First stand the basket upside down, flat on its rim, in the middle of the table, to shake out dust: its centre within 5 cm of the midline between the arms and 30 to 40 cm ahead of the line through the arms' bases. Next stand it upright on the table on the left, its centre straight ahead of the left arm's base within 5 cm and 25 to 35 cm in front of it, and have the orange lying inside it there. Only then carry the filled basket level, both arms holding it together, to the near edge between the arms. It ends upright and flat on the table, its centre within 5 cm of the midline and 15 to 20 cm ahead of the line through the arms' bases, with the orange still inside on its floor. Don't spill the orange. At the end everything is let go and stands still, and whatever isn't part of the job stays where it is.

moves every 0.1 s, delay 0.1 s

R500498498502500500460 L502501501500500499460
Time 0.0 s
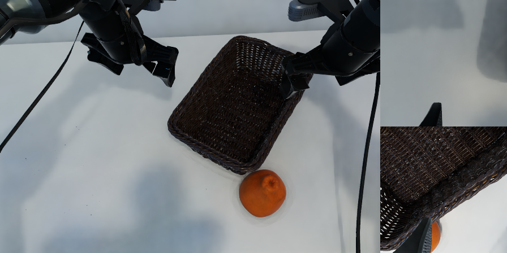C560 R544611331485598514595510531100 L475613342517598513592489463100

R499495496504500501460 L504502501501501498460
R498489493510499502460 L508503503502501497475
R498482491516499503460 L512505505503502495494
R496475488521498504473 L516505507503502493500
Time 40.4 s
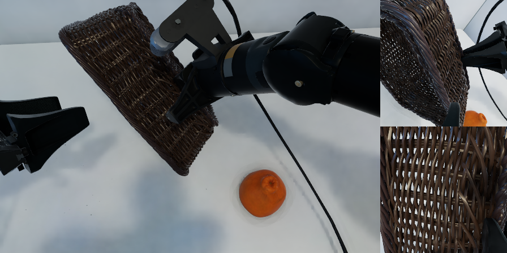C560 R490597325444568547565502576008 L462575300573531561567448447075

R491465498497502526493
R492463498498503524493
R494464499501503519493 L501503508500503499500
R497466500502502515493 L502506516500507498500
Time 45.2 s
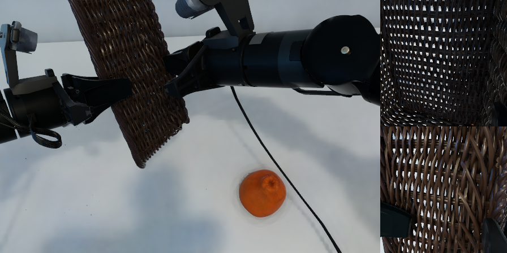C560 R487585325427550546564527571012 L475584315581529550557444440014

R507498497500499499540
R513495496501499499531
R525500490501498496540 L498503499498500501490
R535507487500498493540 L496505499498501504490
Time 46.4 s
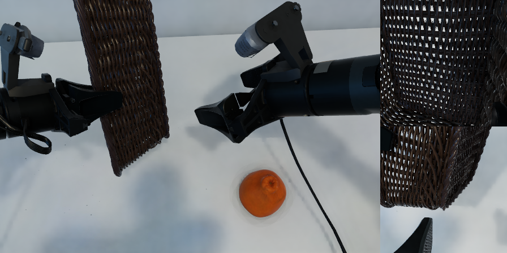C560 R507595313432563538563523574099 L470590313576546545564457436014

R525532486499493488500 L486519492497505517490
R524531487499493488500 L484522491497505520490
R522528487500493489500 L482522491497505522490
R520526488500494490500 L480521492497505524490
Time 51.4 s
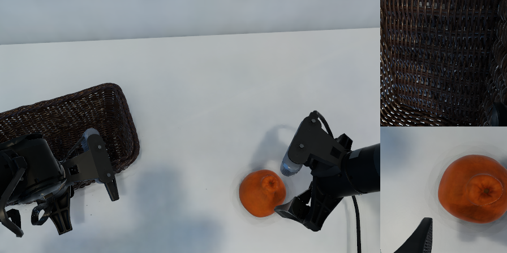C560 R534635296459589519552506585099 L434636299472592525537535414014

R483526507 L498501497
R487518505 L499501498
R489515504 L499502498
R490513503 L499502498
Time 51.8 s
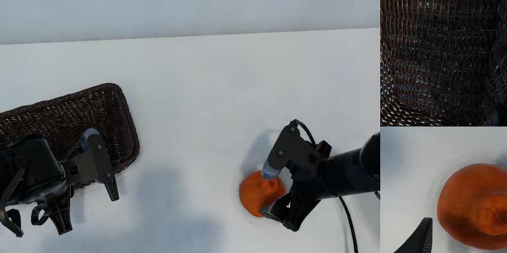C560 R531643298459589519552506585099 L434636299472592525537535414014

R491513502 L499501498
R492511502 L498501498
R493508501 L498501498
R493507501 L499501498
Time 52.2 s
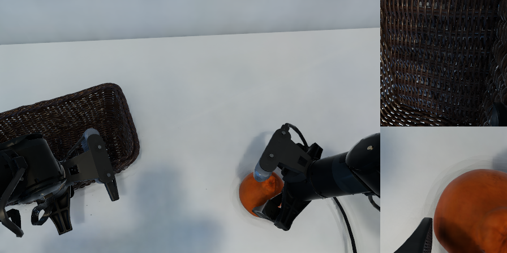C560 R529647299459589520553505585099 L434636299472592525537535414014

R493506500 L499501498
R493507500 L499501498
R493506501 L499501498
R494504500500500501460 L499501498
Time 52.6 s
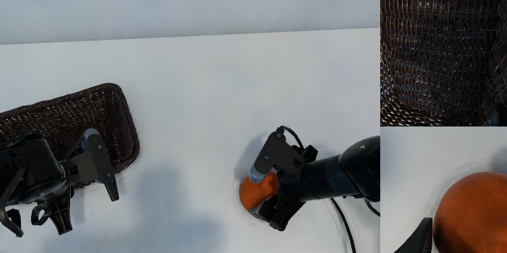C560 R528650300459589520553505585099 L434636299472592525537535414014

R495501500500500501460 L499502498
R496499500500500501470 L499501498
R497499500500500501474 L499501498
R497499500500500501474 L498501498
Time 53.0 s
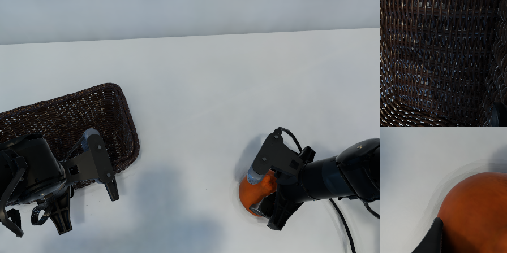C560 R527650300460589520553505585082 L434636299472592525537535414014

R497499499500500501474 L499501498
R497499499 L499501498
R497499499 L499501498
R498499499 L499501498
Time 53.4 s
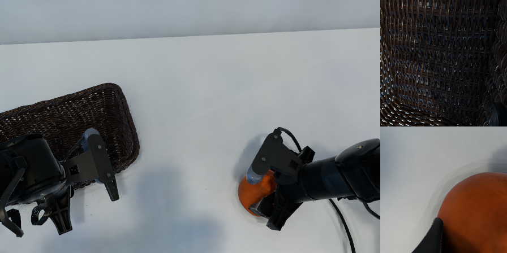C560 R527650300459589520553505585082 L434636299472592525537535414014

L499501498
L499501498
L499501498
L499501498
L499501498
R500494500 L499501498499500500540
R500489500 L499501498499500500540
R499478500 L501495498499500500538
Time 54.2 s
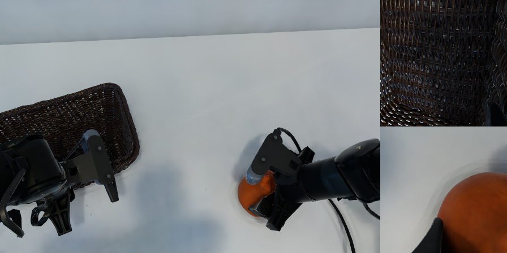C560 R527650299460589520553505584082 L433638297470593523535533413042

R498467502 L505487500501499498518
R490462504501501502490 L508475499503498498505
R485462505501502501490 L510465499504497497500
R474465507501504502490 L508461498505494494500
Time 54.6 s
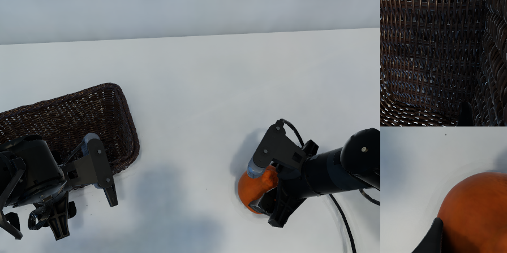C560 R525640299458589519553507585082 L435633296471593523536533413060

R465467509501506502490 L504461497505490492500
R461470511501507503490 L497468497504486490500
R460472512501509504490 L492475498504484489500
R471480511502506503490 L493482500504487490500
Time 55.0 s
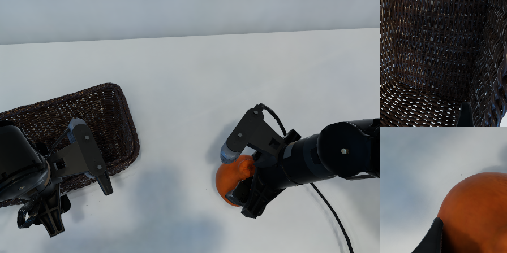C560 R512631300458588520558509581082 L434625294476594522550532419060

R471482510502506502490 L491484501505486490500
R467480511502506502490 L489484502505484488500
R471482510502506502490 L491486502505486490500
R469481511502506503490 L491486503505486490500
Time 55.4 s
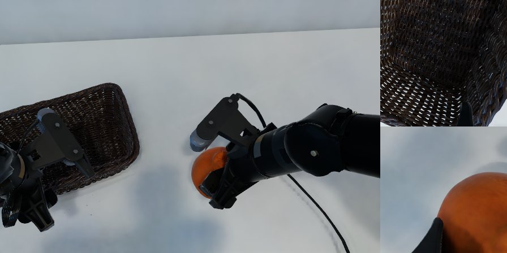C560 R503627302458588523563510577082 L430622293481596521565528430060

R465480512502506503490 L489486503505484489500
R470482511502505503490 L491487503505486490500
R468481511502506503490 L491486505505486489500
R465480511503506503490 L489485506506485488500
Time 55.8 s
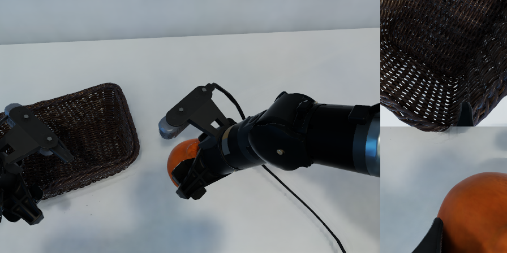C560 R493623303459588524567511574082 L426621292487597518578522442060

R469482510503506503490 L491486507506487490500
R467481511503506504490 L491486508507487490500
R463480512502507504490 L488486509507484489500
R469482511502505503490 L490486509508487491500
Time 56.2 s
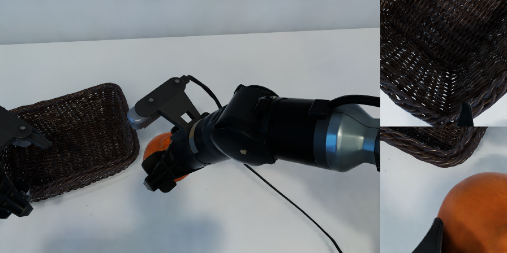C560 R483620305459587527571511569082 L422620292494598517589513457060

R467482511503506503490 L489486510508487491500
R463482512503507503490 L486487511508485490500
R468484510503506504490 L488487511507487492500
R466485511503506504490 L486488511507486492500
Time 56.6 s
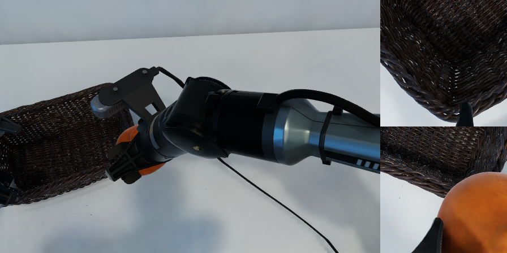C560 R472617307461587530576512564082 L418619292502598520596504473060

R463485512503507503490 L483489512506483491500
R470486511503506503490 L486490511506487493500
R471487510503506503490 L485491511505486493500
R469487511503506503490 L481493511505483491500
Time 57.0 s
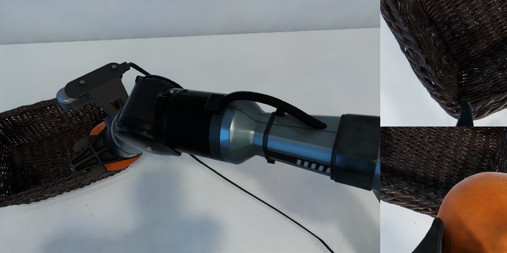C560 R462616309462587533580512559082 L414618294507597523599495489060

R465489511503507503490 L476494513505479489500
R466491511503507503490 L475495514505479489500
R469493510503507503490 L475496515505479490500
R473494510504506503490 L476497514505481492500
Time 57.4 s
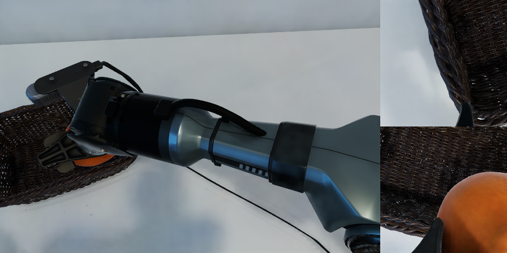C560 R451617311465586536584511554082 L407620296515595526597481513060

R479493510504505503490 L480496513504485494500
R483494509504504502490 L482495512504488496500
R485493509504504502490 L484494512504490498500
R487493508503503503490 L485494511504491499500
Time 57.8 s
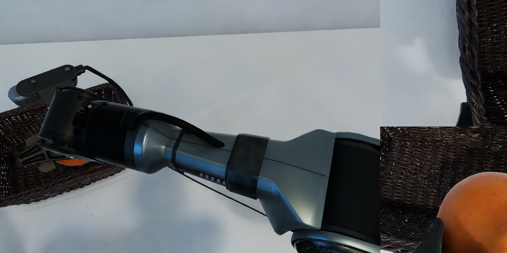C560 R445620313467586539586510550082 L403621298519594529593473527060

R489492507503503503490 L486494510504492499500
R490491507503502503490 L487494510504493500500
R490491508504502503490 L488494510504493500500
R490491508504502503490 L488493510503493500500
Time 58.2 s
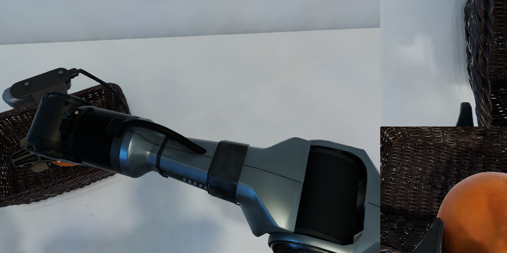C560 R443621313468586540587510548082 L400622300520593531590470532060

R491491507504502503490 L488493509503494500500
R494490506503502503490 L490492508503495501500
R496488506503501503490 L492492507503497502500
R496487506503501503490 L493492506503497502500
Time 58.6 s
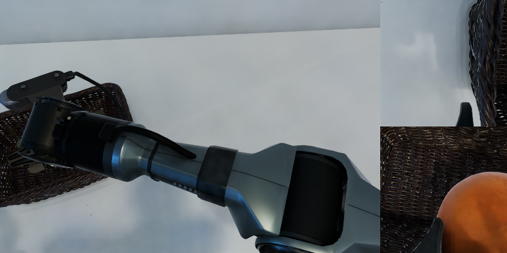C560 R441623314469586541588509547082 L399623300520593532588469535060

R496486506503500503490 L493492506503498502500
R497486506503500503490 L493492506503498502500
R497487506503500503490 L493492506503498503500
R498489505503500503490 L495493505503498502500
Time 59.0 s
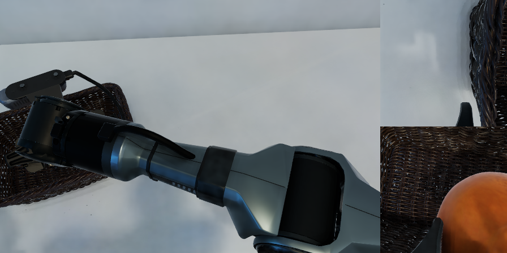C560 R441622314469586541588510547082 L398622301519593533588469536060

R498490504502500502490 L497495503
R498492503 L498496502
R499493502 L499497501
R500497501
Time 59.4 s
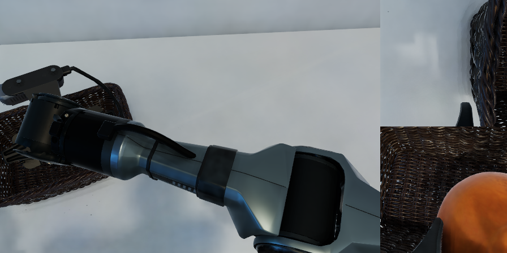C560 R440620315468584543588510547082 L397621302518592534588469537060

hold
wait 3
R499505502
R498511504
R495524509
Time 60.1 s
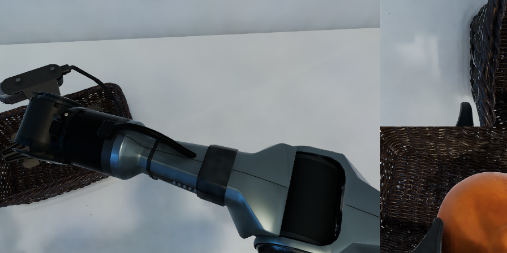C560 R440620315467584543588511547082 L397621302518592535588469536060

R492537512
R494536511
R494540511
R492541512500501499490
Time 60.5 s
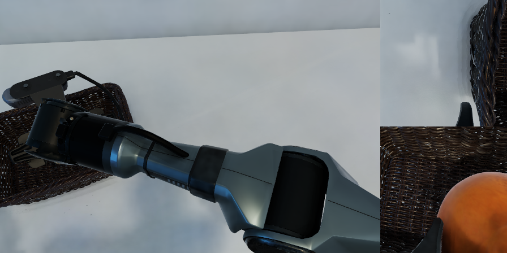C560 R438629319467584543588510547082 L397621302518592535588469537060

R492534510
R493534509
R493534509
R493530509
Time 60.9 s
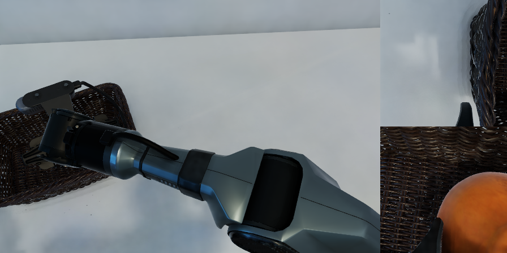C560 R436639322468584543588510546082 L397621302518592535588469537060

R494527507
R496521505
R497515504
R498511502
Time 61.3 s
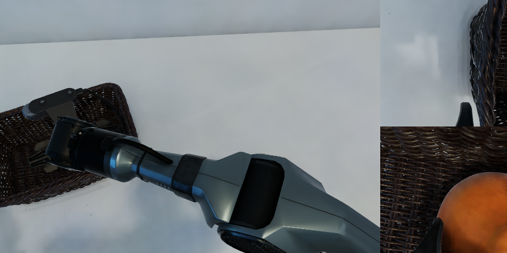C560 R435645324468584543588510546082 L397621302518592535588469537060

R499508500
R499508500499500500514
R500508500499500500513
R500508499500500500509
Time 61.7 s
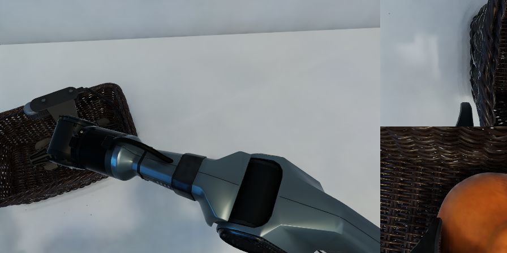C560 R435644325467584544588511546093 L397621302518592535588469537060

R501510498
R502510498
R502508498
R503500497
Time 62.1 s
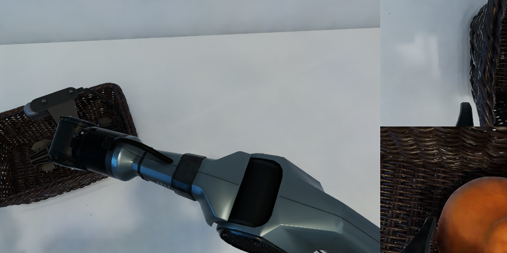C560 R435645325466583544588511546093 L397621302518592535588469537060

R504492495
R506476490
R507460486
R512449485498500500473
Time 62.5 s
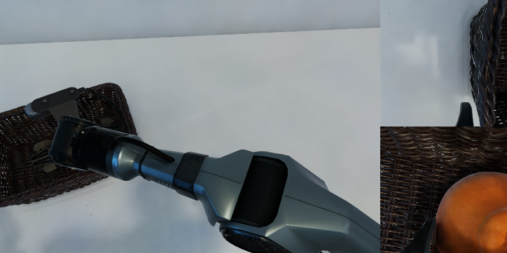C560 R436641323467584544588511546093 L397621302518592535588469537060

R517446486496500500473
R529449493491500499479
R538454500488500499492
R543466507485500498500
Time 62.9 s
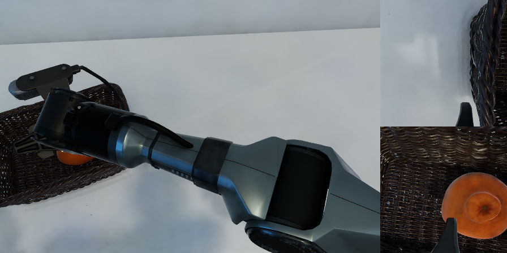C560 R442622320465585538588515545061 L397621302518592535588469537060

R544477514484501499500
R534488510487500498500
R530500508487500499500
R528507508487499499500
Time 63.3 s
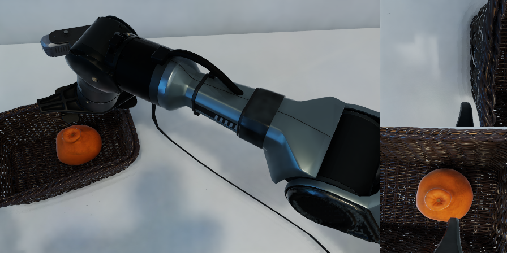C560 R455615327466590528589521539061 L397621302518592535588469537060

R523508505489499499500
R519508504490499500500
R515508504492499500500
R512508503493499500500
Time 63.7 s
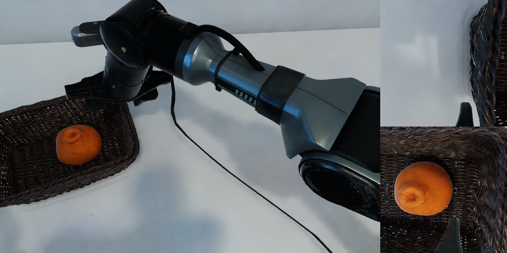C560 R461619331466592518590526536061 L397621302518592535588469537060

R510507501494498500500
R508507499495498499500
R507506498496498499500
R506507498496499499500
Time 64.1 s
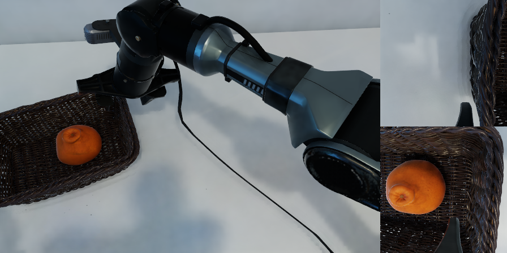C560 R463620332465593515589528536061 L397621302518592535588469537060

R506508498495499499500
R506508499495499499500
R505509499496499499500
R504508497496499499500
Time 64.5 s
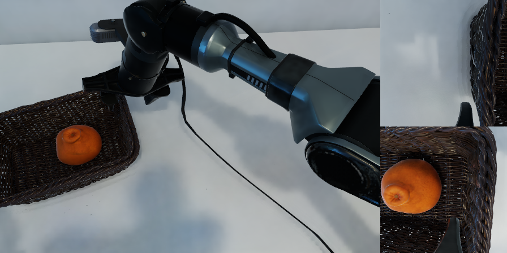C560 R465621333465593513589529534061 L397621302518592535588469537060

R502506496497499499500
R501506496497498499500
R501506495497498499500
R501505496
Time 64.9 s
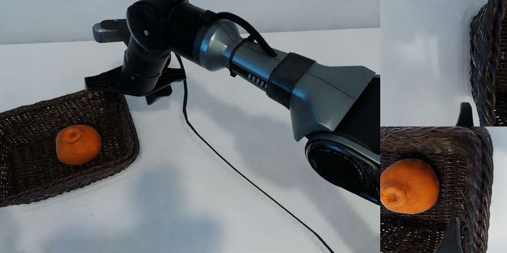C560 R465622333465593511589529534061 L397621302518592535588469537060

R501503497
R501502498
hold
hold
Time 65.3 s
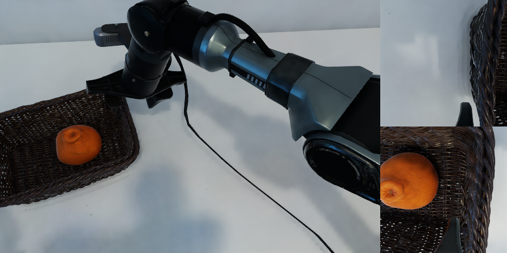C560 R466623332466594509589529535061 L397621302518592535588469537060

hold
R498504501 L501505502
R496509501 L502510505
R491518503 L503519509
R488522504 L505527511
R489517504 L505524509
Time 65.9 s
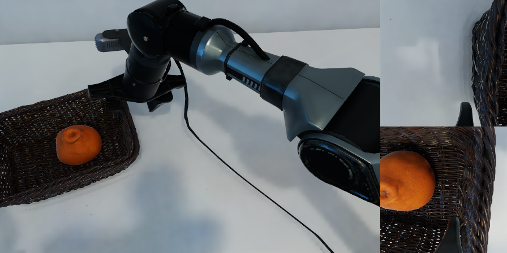C560 R465628332468594508590528534061 L397624304516592536588470537060

R489513505502501502500 L504521507499502499500
R488509504503501503500 L504519506
R488508503502500503500 L505518506
R489507502 L505517505
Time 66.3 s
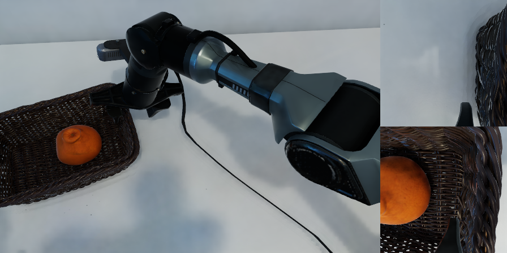C560 R463633333467594509590528534061 L398629307517592536588469537060

R491506502 L505515504
R491505502 L505514503
R490503502502500502500 L505513502
R490503502502500502500 L505513502
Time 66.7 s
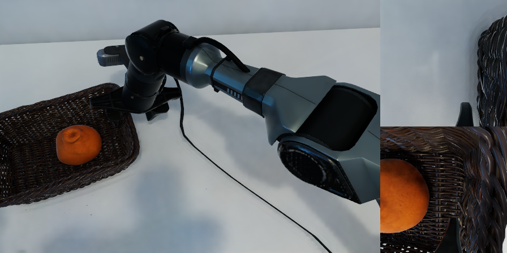C560 R463637334468594508590528533061 L398632309517592536588469537060

R490502502502500502500 L505512501
R492500501502500502460 L505510500498502499460
R493498501502500502460 L505508499498502499460
R493496501502500502460 L504506498498502499460
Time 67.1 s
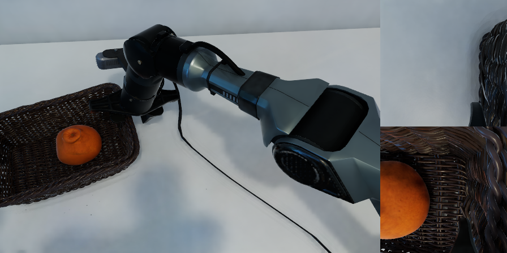C560 R461638334467594508590528534027 L398634310517592536588469537026

R495497501502500502473 L504506498499502500474
R497498502502501501487 L504505498499502500484
R497498502502501501487 L503505498499501499484
R497498502502500501487 L503505498499501499484
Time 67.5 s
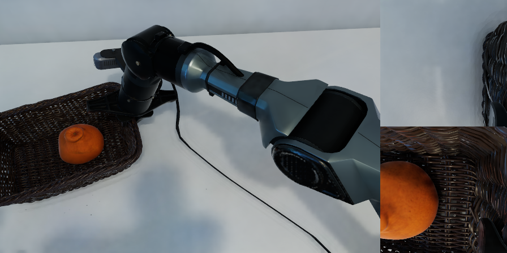C560 R461638333467594508590528534014 L398634310517592536588470536017

R497498502 L503505498
R497498502 L503504498
R498498502 L503504498
R498498502 L503503498
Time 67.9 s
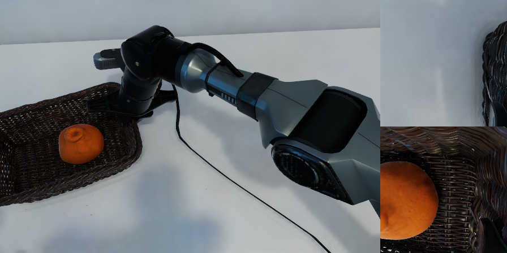C560 R461638333467594508590528534014 L398634310517592536588470536017

R498498502 L503503498
R498499501 L503503498
R498499501 L503503497
R498499501 L503503498
R498499501 L503504497
R498499501 L503504497
R498499501 L503503497
R498499501 L503503497
R498499501 L503503497
R498496501 L503501497
R498493501 L503498497
R502488499500501501490 L506493496
R506483497 L509488496498501499490
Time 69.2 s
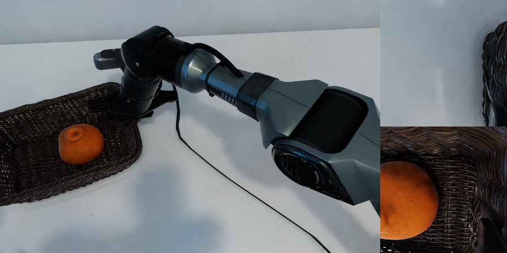C560 R461638333467594509590528534014 L398634310517592536589470535017

R516479492500502501490 L517483494498502499490
R525474487500504500490 L525480492498503498490
R532473482499506501490 L531482490499504498490
R537476479499506501490 L535486489499504498490
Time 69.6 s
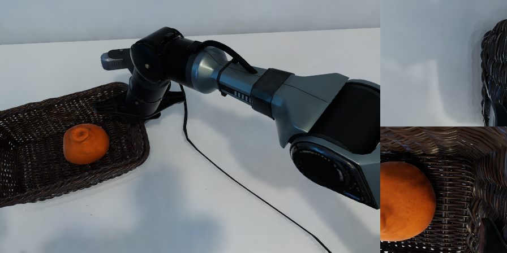C560 R467635331468594511591527532013 L404630309517592535590471532017

R531480481499506501490 L530490490499503498490
R531482481499506501490 L530493490499503499490
R533484480499506501490 L532494490499504499490
R532485481499506501490 L531495491499504499490
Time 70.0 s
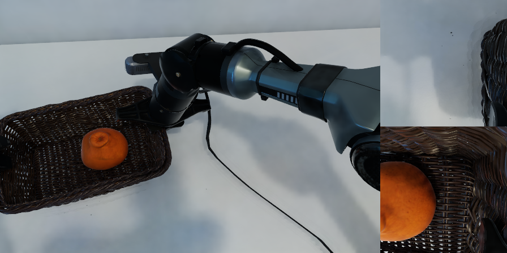C560 R479633324469594513592527527013 L415628306520592534592470527017

R533486480499507502490 L532496491499504499490
R534486479499507502490 L533497491500504499490
R531487481500506502490 L531497491500503499490
R531487481500506502490 L531497491500503499490
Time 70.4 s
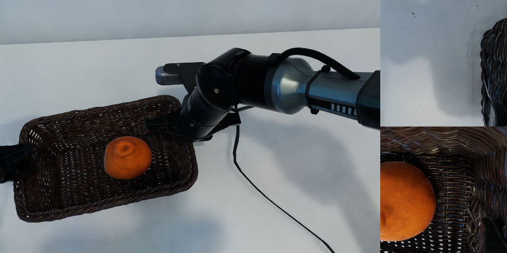C560 R491633318470594514594526522013 L426628303523592531593469521017

R532486481500507503490 L532496492500503500490
R529486482500506503490 L530496492500503500490
R529486482500506503490 L530497492500503500490
R530487481500507503490 L531497492500503500490
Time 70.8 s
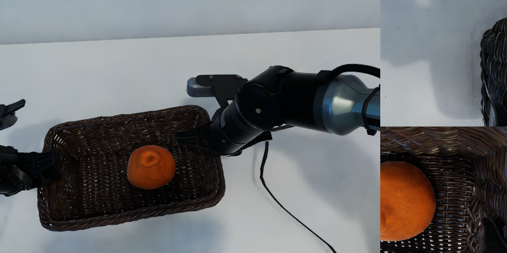C560 R503632311471594516595526517013 L437627300525592530594469516017

R528487483500506503490 L529498493500503500490
R528487483500506503490 L529498493500503500490
R530488482501507503490 L531499493500503500490
R526488484501506503490 L527499493
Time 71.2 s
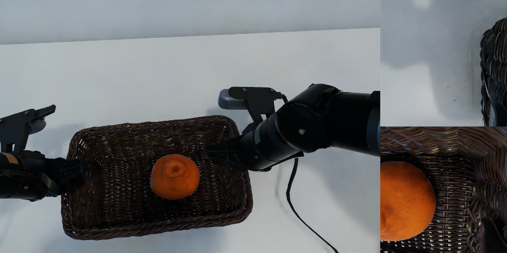C560 R515632304472595517596526511013 L448627297527592528594469510017

R526491484501506503490 L528502494500502500490
R527493485501506503490 L528503495501502500490
R522494488501506503490 L524503498501502500490
R518496490501505503490 L520505499501501500490
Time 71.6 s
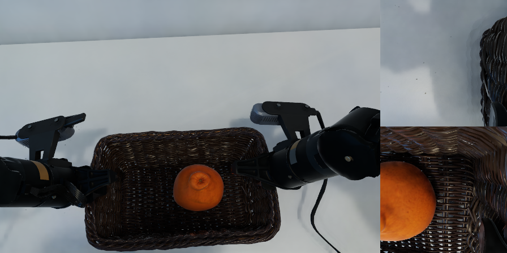C560 R525633298473594519596526507013 L458628294529592527595468505017

R514497492500505503490 L517507500501501500490
R512498493500504503490 L515507500
R507499495500504503490 L510508500500499500490
R503499497500503503490 L506509501
